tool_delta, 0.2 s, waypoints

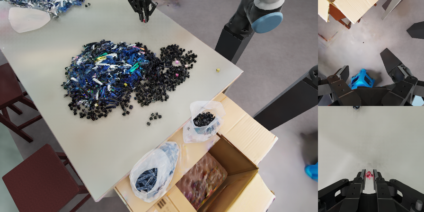R -68 512 712, 0 100 1, -93 0 36, 14. L 566 268 283, 1 100 1, 3 -1 100, 85. Camera 552, 0 89 45, 100 0 0

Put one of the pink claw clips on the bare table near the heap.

R492500503500500502486 L500500500
